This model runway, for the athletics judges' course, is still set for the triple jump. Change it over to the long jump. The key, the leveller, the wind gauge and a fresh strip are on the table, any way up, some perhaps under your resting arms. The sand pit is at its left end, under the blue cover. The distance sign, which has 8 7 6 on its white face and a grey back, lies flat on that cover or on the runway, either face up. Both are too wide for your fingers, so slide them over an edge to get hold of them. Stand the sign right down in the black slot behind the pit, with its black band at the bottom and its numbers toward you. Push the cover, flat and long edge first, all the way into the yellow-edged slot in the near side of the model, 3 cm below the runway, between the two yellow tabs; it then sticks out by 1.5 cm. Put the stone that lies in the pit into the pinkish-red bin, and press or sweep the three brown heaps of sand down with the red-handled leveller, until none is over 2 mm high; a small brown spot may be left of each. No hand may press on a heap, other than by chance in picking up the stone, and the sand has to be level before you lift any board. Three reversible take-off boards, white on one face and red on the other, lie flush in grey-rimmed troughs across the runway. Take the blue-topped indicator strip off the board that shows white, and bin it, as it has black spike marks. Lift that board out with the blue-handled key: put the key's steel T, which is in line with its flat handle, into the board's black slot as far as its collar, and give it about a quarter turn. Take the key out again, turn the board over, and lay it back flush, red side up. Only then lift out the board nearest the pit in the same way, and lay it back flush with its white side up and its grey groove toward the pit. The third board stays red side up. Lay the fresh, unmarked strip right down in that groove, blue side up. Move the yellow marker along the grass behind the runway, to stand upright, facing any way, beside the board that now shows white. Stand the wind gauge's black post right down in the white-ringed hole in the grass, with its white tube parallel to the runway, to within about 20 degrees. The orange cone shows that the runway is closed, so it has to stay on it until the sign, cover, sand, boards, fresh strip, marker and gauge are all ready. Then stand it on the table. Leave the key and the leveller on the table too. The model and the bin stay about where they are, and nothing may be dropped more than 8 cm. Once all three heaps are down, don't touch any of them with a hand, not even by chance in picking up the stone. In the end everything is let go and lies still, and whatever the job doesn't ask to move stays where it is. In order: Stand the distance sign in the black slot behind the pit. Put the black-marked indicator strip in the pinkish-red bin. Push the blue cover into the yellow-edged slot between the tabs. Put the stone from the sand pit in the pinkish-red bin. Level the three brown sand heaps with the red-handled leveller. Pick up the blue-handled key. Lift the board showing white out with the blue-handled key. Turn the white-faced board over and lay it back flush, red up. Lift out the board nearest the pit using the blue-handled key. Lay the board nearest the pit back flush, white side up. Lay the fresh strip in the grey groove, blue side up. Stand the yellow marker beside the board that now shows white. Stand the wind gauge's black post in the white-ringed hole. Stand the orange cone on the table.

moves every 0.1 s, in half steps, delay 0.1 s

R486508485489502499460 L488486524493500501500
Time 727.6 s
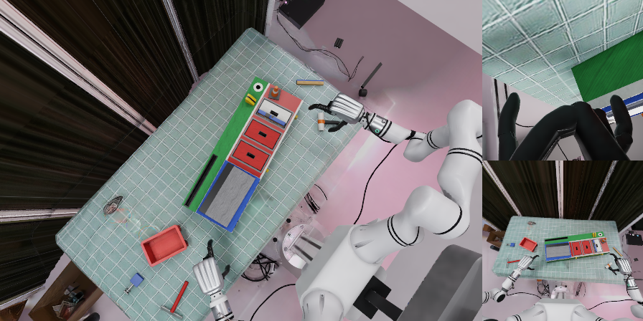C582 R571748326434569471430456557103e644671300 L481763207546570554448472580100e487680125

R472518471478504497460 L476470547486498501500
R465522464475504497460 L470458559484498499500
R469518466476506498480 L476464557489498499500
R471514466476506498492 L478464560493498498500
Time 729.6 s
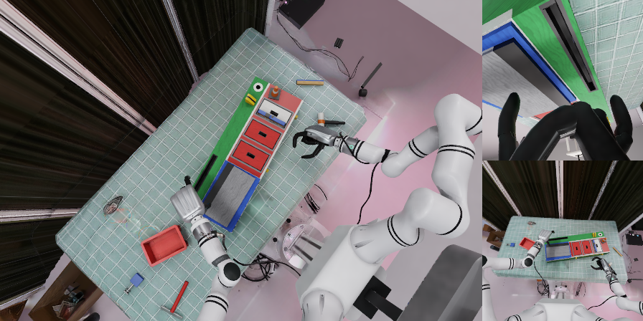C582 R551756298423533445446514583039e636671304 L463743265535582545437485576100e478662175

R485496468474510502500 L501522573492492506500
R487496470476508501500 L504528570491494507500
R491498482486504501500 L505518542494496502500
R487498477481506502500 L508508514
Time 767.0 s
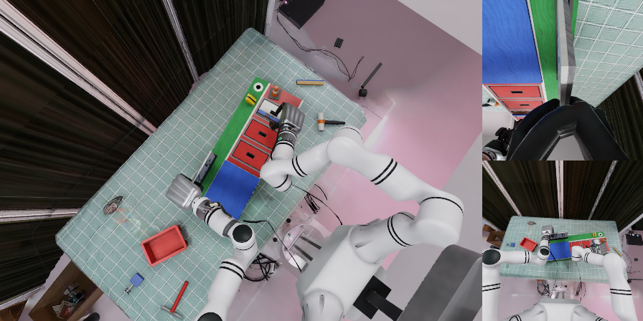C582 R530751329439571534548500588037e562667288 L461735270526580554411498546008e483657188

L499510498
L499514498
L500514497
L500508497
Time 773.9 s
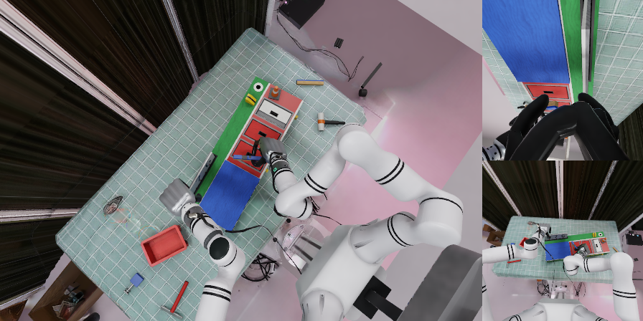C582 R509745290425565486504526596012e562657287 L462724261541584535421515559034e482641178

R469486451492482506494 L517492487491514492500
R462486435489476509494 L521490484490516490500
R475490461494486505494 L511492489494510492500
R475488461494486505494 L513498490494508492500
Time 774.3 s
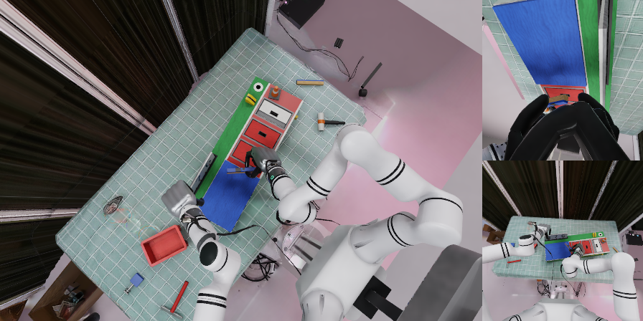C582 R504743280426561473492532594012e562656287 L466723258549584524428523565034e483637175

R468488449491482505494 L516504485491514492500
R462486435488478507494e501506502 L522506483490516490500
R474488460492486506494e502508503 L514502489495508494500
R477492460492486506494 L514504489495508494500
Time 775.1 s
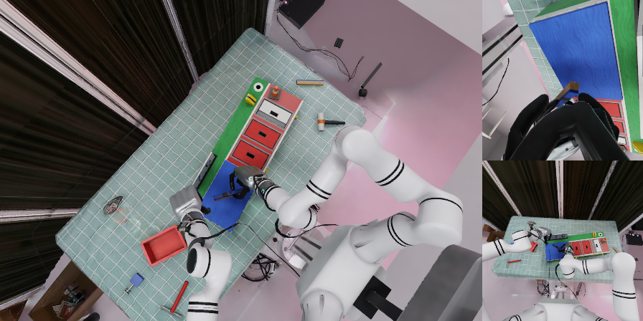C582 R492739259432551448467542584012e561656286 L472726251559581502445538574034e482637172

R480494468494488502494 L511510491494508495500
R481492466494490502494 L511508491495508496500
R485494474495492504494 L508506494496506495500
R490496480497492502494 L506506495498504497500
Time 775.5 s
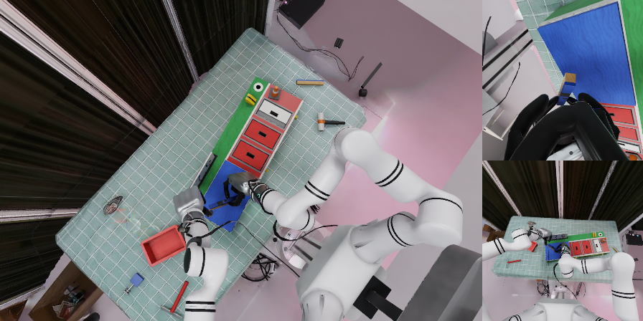C582 R489738253435548441460544580012e561656285 L474727249560579495451543576034e481638172

R491496485497494502494 L505504496498502497500
R491498489 L506504498
R493498491498496501494 L506504498498502497500
R493498488 L505504496
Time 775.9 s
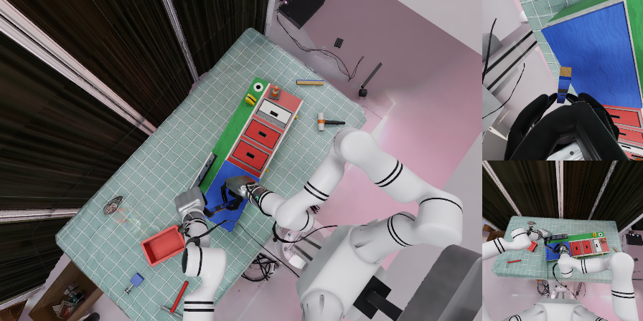C582 R488737251436546439457545578012e561656285 L475728248561579492453545576034e481639172

R493496488497496502494 L503504498499502498500
R494496489 L503504498499504498500
R496498495 L504502499
hold
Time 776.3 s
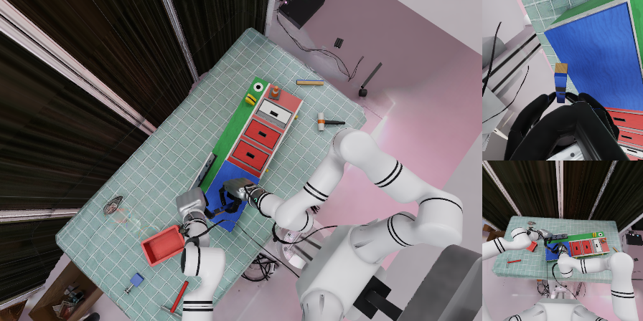C582 R486737249437545437455546577012e560657285 L476728248562578490455546577034e481639172

hold
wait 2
L509514498
L518524496
L518526494
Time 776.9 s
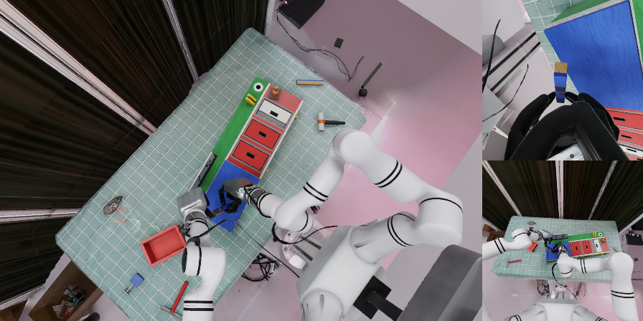C582 R486737249437545437455546577012e560657285 L478730248563577491454546576034e480640172

L513520497
L509512498
L509510498
L507510499
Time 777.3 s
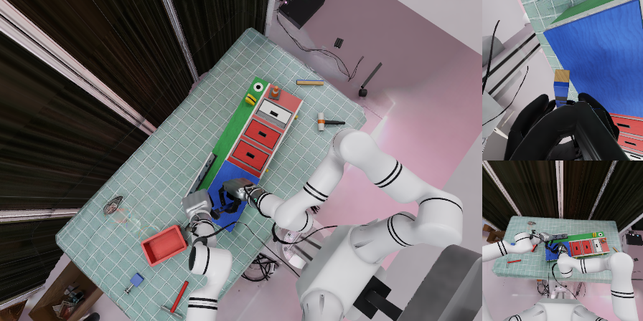C582 R486737249437545437455546577012e560657285 L480733247563578491454546576034e480641173

L507512499
L507510499
L509510498
L509510498
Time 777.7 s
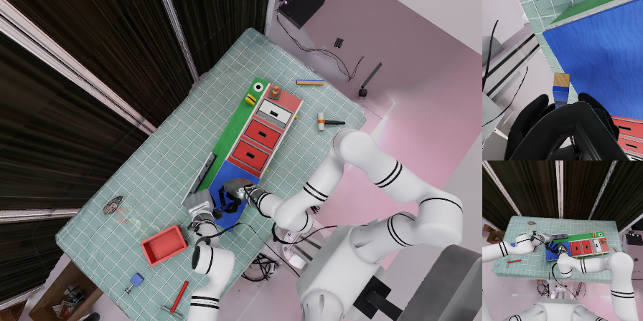C582 R486737249437545437455545577012e560657285 L481735247562578491454546576034e480641173

L506508501500502500462
L501502502500502500462
L500500500501502502489
L500500500501500502492
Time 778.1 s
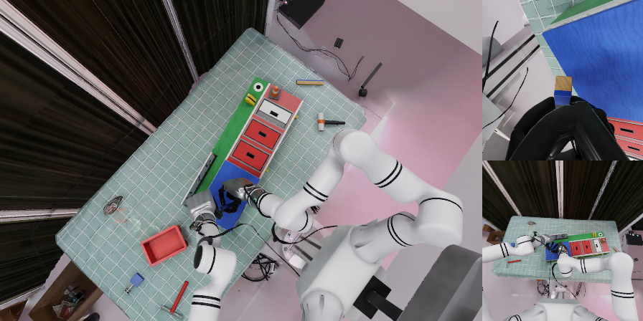C582 R486737249437545437455545577012e560657285 L482736247562578490455546577012e480642173

L500500500500500500492
L500500500500500500492
hold
hold
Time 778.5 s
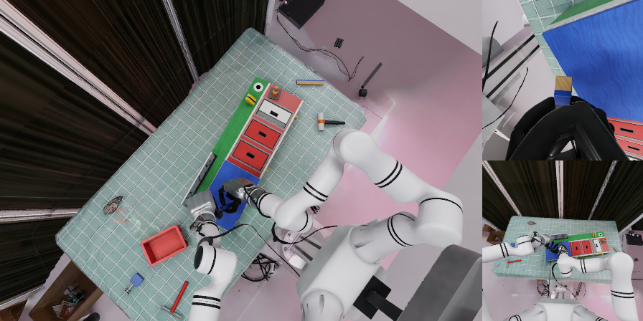C582 R486737249437545437455545577012e560657285 L482736247562578490455546577012e480642173

hold
hold
R500500500500498500535
R500500500500498500535
R498500501500500500523
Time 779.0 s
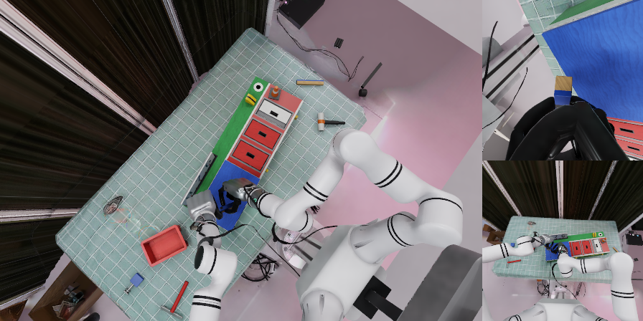C582 R486737248437545436454546576033e560657285 L482736247562578490455546577012e480642173

R499500506500500500506
R501500504
hold
hold
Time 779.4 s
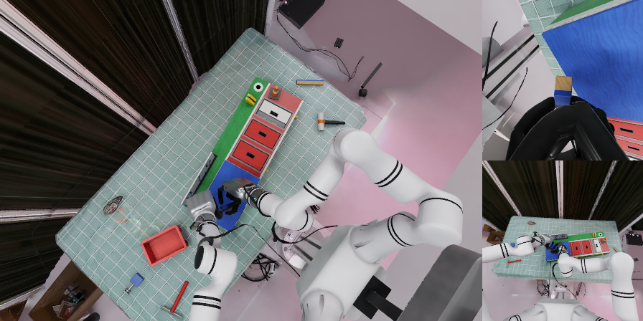C582 R486737249437545436455546576035e561656286 L482736247562578490455546577012e480641172

R512490516 L478498479501492507492
R527482532 L458496459503484513492
R535478541 L443498443501484517492
R531494549508494504500 L441500447504484518492
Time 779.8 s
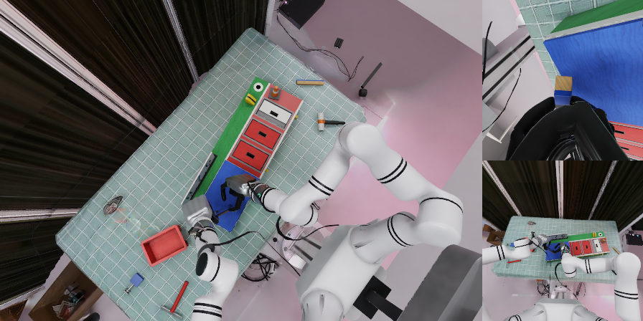C582 R491734254437545436454546576035e565655290 L476735241558582497445541573012e480639168

R525508559515488509500 L436500451506482518492
R523516566517486509500 L436500453506484518492
R525514564517486509500 L436508456505484516492
R523512563520484510500 L435514459507484515492
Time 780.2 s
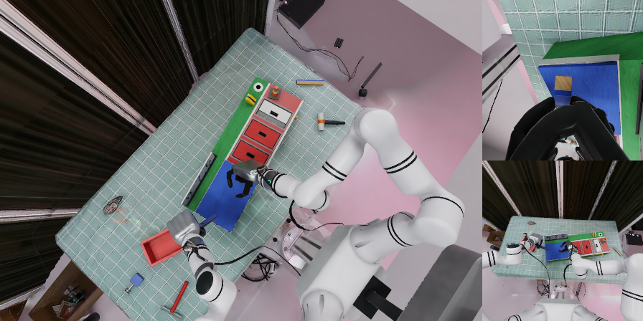C582 R496736266440548435445534576035e574655297 L464735232548587509432530567012e479639160

R525514562520484510500 L432516459507486515492
R527510558520486510500 L438524462507488512492
R530510555522488508500 L439532467507490509492
R528506552523486510500 L441536467507490509492
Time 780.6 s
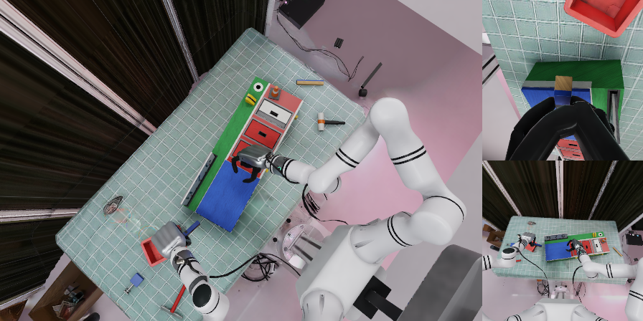C582 R500738276443553437436520574035e582656303 L452739226540590517425521563012e477644154

R531504549523488510500 L443540469507492509492
R537502547523490510500 L448546469506494508492
R537500545523490510500 L449548471505494506492
R542496544525490509500 L454552473505496506492
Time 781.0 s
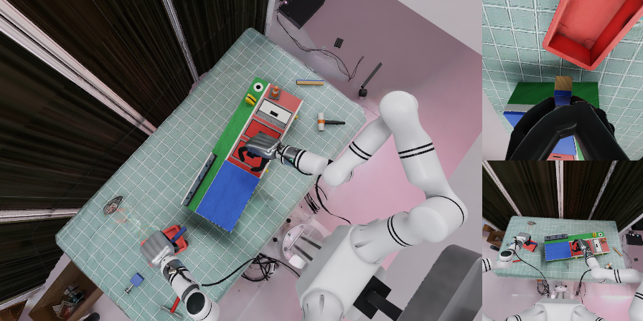C582 R507738287444559442428502570035e593660307 L439748219532592524420512559012e476656146

R548492542525492509500 L456554473505498506492
R549492540525492509500 L459556471505498504492
R530496525515496503500 L477534483
R536496523514496502500 L483534488
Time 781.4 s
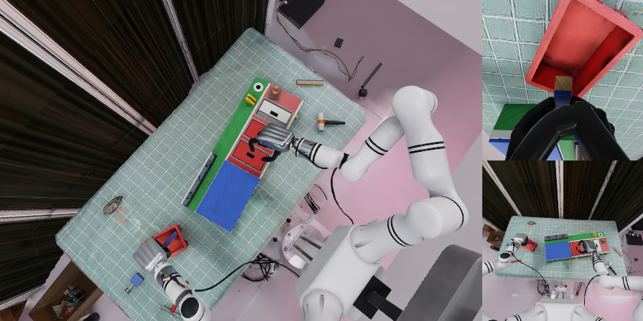C582 R516737294444565448425488565035e604661309 L431757214529592527419508558012e477666142

R552494528518492504500 L483544491501502502492
R568496541524494504500 L478556482501500502492
R544496524515496503500 L490536490
R544498521513494500500 L498524497
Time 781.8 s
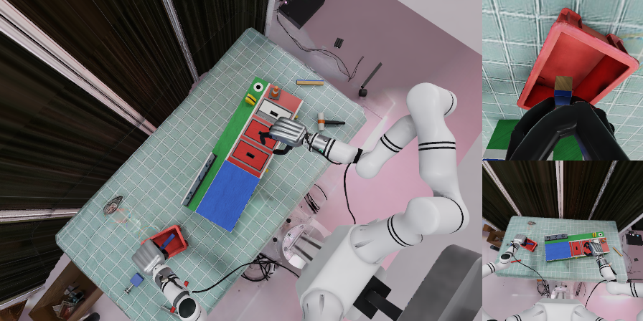C582 R524736299445569454423479560035e613660310 L428764212528592528419507558012e478673140

R556498527513492500500 L500522503
R569502537516492498500 L500530497
R550502525512494499500 L502520499
R547506524509494498500 L502510499
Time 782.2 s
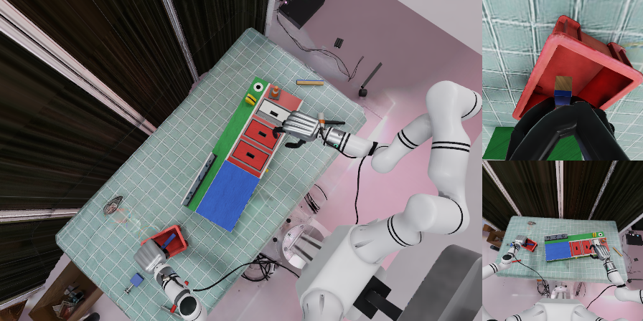C582 R536735305447573458420473554035e624656308 L428769212528592528419507558012e479677141

R556508530509492498500
R569512540512490496500
R550508525510492497500
R548512526508492497500
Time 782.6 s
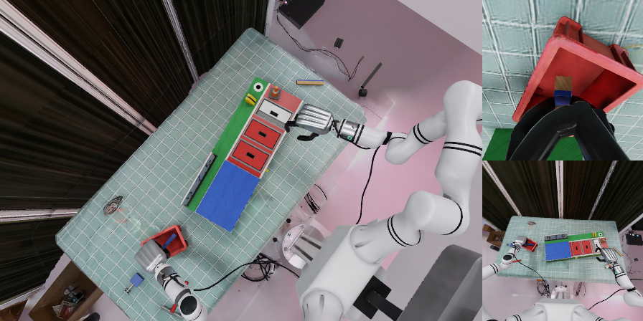C582 R546736310449576459418471548035e630653306 L428770212528592528419507559012e479677141

R555512531506490498500
R565516541509490495500
R545512526506492498500
R537510522505492496500
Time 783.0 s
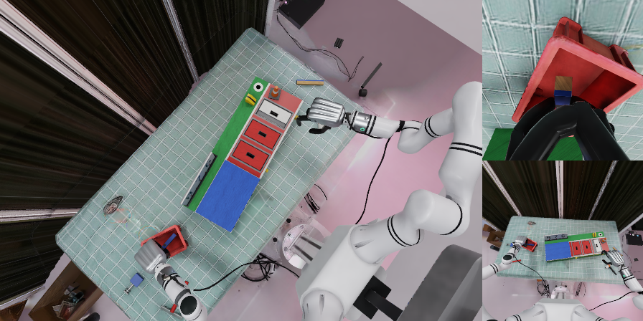C582 R556739317452578459415470542035e634651304 L428770212528592528419507558012e479678141

R533510520503492498500
R532510521503494498500
R527508515
R520508510502496499500
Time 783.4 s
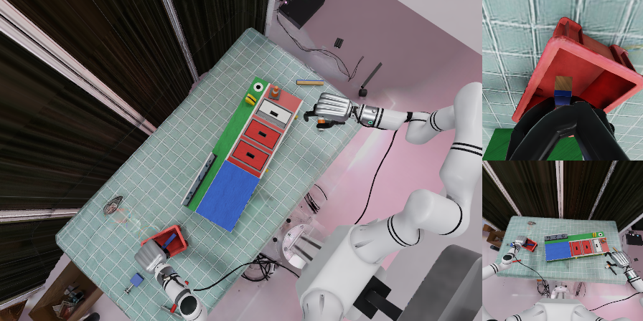C582 R562740321455579459412470538035e635652304 L428770212528592528419507558012e479678141

R516508508
R512506506
R511506504500498500500
R511504504
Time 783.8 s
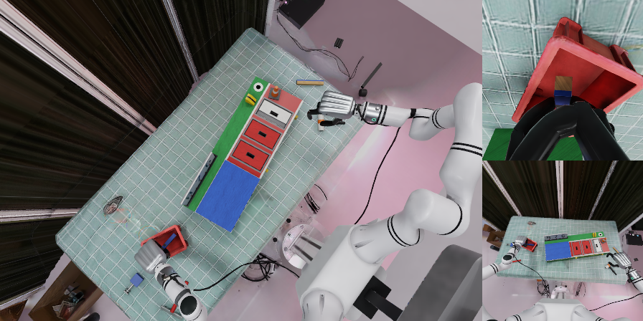C582 R565741323456580459411470536035e636653304 L428770212528592528419507558012e479678141

R511504504500498500500
R511506504
R507506502499498498500
R504504499
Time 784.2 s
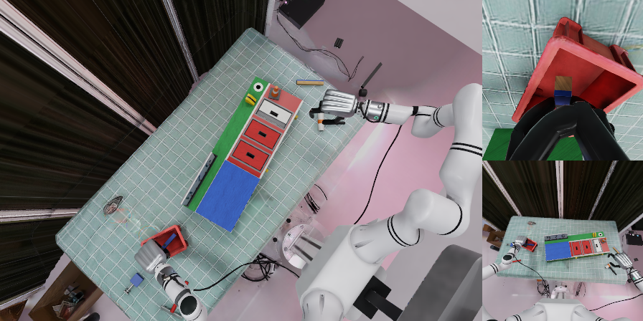C582 R567742324457580458411470535035e636653304 L428770212528592528419507558012e479678141

hold
hold
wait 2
L500500500501500502524
L500500500501500502524
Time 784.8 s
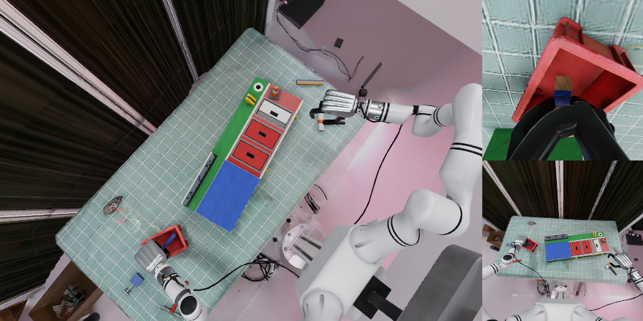C582 R567742324458580458411471535035e635653304 L428770212528592528419506558013e479676140

R489504483487508500505 L494470495500500500515
R476508466475516497505 L489440493500500500505
R482506474480512498505 L487450493
R484504479483514498500 L503458510501498494540
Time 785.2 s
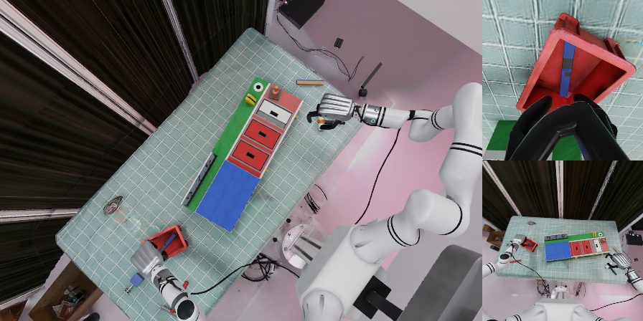C582 R564743319455575452413476543037e635652304 L426762211527592529419506558024e478670141

R482506474478518497500 L516452528503496485540
R481504472478514497500 L511448534506496488540
R484504479482512496500 L523458533505494486537
R482506476480514498500 L537462537504490482526
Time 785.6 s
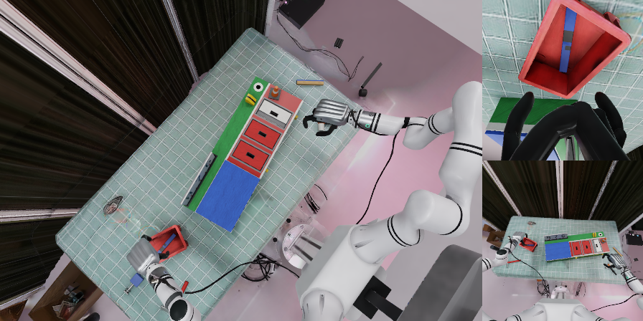C582 R561744314452569446418485555037e633650304 L430754216535588532418513555085e476659145

R479506470479514499500 L540454545506488482511
R489504483486510498500 L521472527503492490500
R488506481486510498500 L529478521501492492500
R483506478482512499500 L542476525500486490500
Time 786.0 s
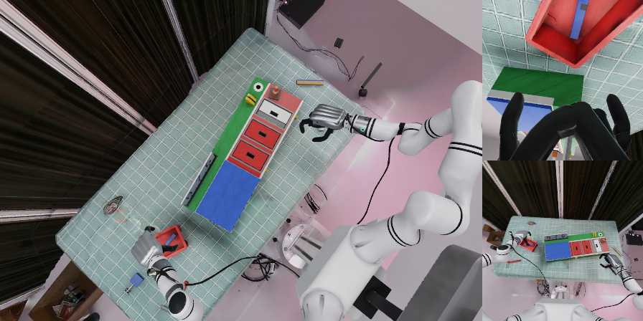C582 R559745310448564443422492562037e632650305 L436748223541583537416519550093e476651151

R478506469478514497500 L555466538501484489500
R487504480486508498500 L533480523501490494500
R487504480486508498500 L536484517499488496500
R483508475480512498500 L550484522498482494500
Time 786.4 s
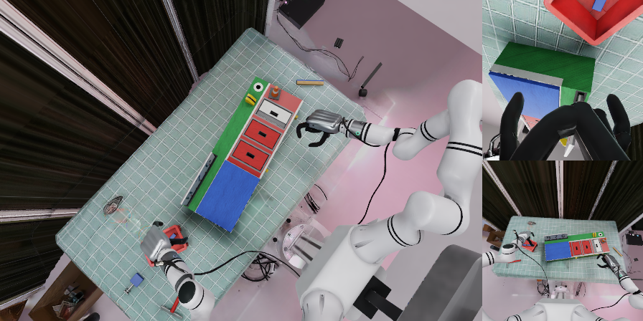C582 R555746306444557440428502569037e630650305 L445743228542581542412525540093e477646158

R479508466476514498500 L567478534499482493500
R487506480486510498500 L540488519500488497500
R487504480486510498500 L541494517500488500500
R483504475482512499500 L554496521500482500500
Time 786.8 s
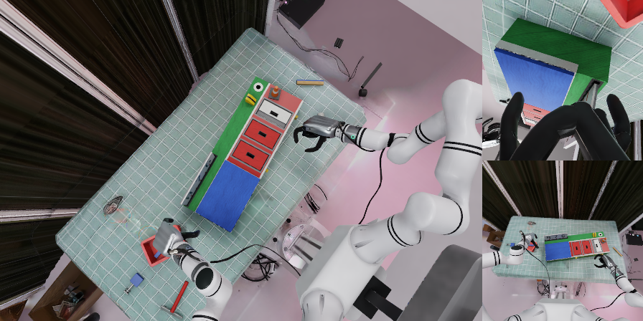C582 R552747302440551438434512574037e627651306 L454740233539579547408527529093e478644166

R480506468478512497500 L574494534499482498500
R487506480486508498500 L545496518497488500500
R486504478486510498500 L542500521500488503500
R485506474480514498500 L551504526504480505500
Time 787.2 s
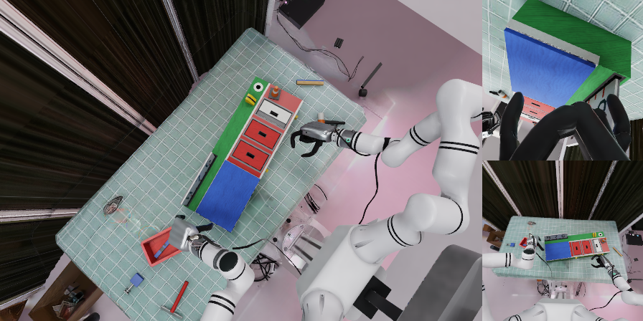C582 R550748298436545437439520576037e624651307 L464739237534579551406528520093e480645176

R479506466476514498500 L571506536502480503500
R487506480486508498500 L543506520500488503500
R486506478486508498500 L535510529504488505500
R482506474480512498500 L538514542509482505500
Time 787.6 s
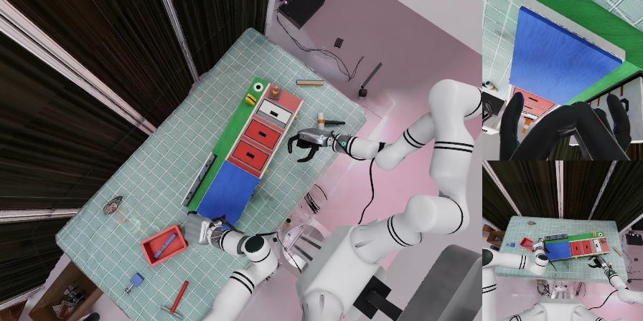C582 R547749293432538437445530578037e621653308 L474740243525578557404525508093e485650189

R479506466476514498500 L554518549509482505500
R481506466478514497500 L537520555514484505500
R481508466478514497500 L526526563516488505500
R480506468478514497500 L519526566518488504500
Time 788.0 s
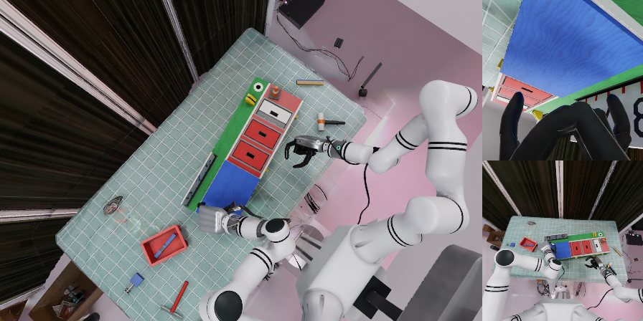C582 R543751287426529440455545577037e615655309 L482744255513572568402521496093e493658201

R480508468478514497500 L507524568520492502500
R480508465476514498500 L496522569521494501500
R480508465476514498500 L488522570523496500500
R488504479486508498500 L496516541514498499500
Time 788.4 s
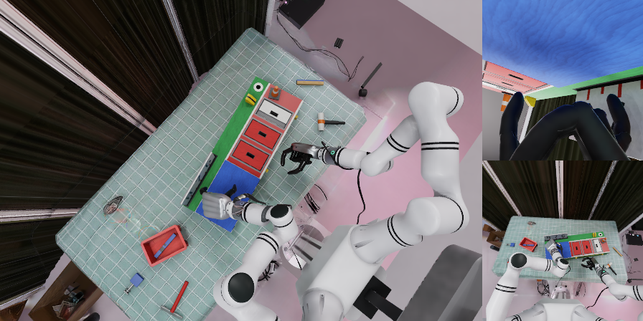C582 R539752282421522443462556574037e611657309 L482748267509563577402521494093e498665206

R484506472482512496500 L500508513
R478508462472518496500
R471510449466520496500
R472512454466520496500
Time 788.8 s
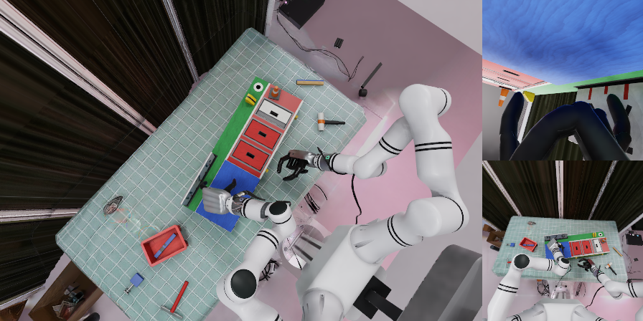C582 R535753276415515449471568568037e606660310 L482749270508560580403522494093e499667207

R469510451466520496500
R472510451466522496500
R471510449465522497500
R472512451466520496500
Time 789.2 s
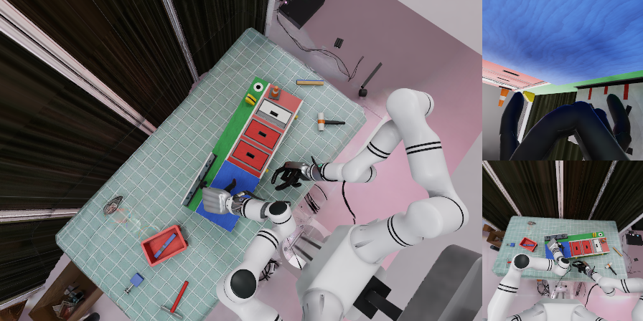C582 R529756266407506463484584551037e600666309 L482749270508560580403521494093e499667207

R472512451466520496500
R472510451466520496500
R474510450465520497500
R472510451465522497500
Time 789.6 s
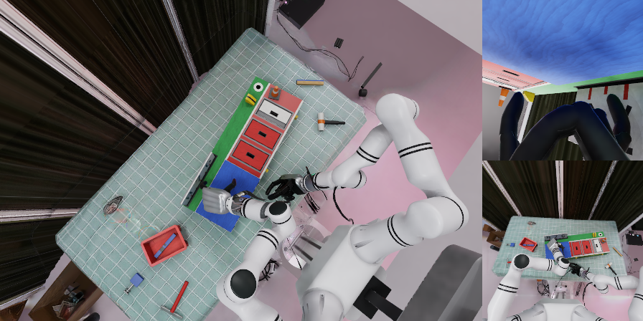C582 R524758258403501474492593535037e597672308 L482749270508560580403521494093e499667207

R474510454468520495500
R479508460474516495500
R483506468479512499500
R491502479487508500500
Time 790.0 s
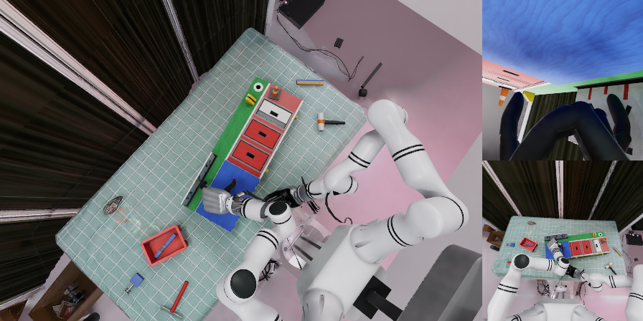C582 R518760250401500488498599514037e595679306 L482749270508559580403521494093e499667207

R493502485489506499500
R491502485489506499500
R492504483489506499500
R493502485489506499500
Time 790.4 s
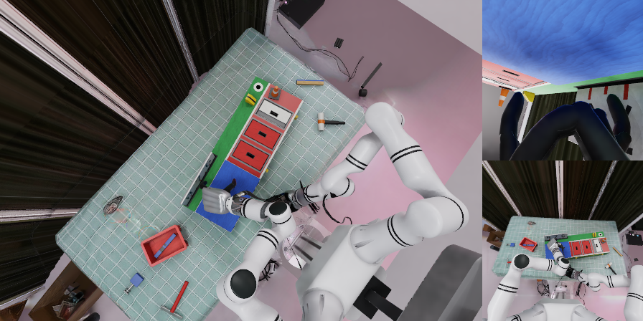C582 R517760248400500492499600509037e594682305 L482749270508559580403521494093e499667207

R493502488492506499500
R492502486492506499500
R495502486492506499500
R495502491492504499500
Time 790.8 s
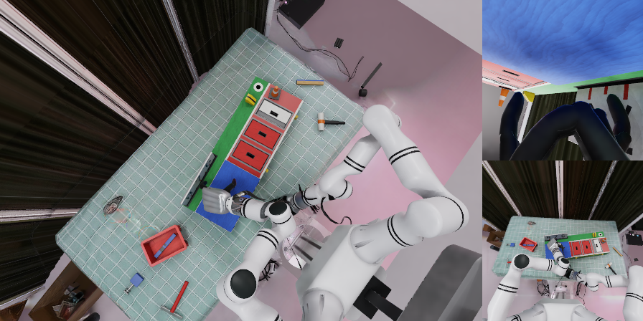C582 R515761245400500496500600503037e594685304 L482749270508559580403521494093e499667207

R498502494
hold
hold
hold
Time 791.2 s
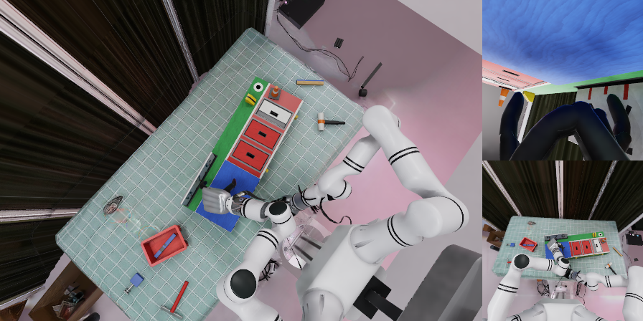C582 R515761245400500497500600500037e594685304 L482749270508559580403521494093e499668207

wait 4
L500526500
L500550500
L512540493
L520514490
L532504483
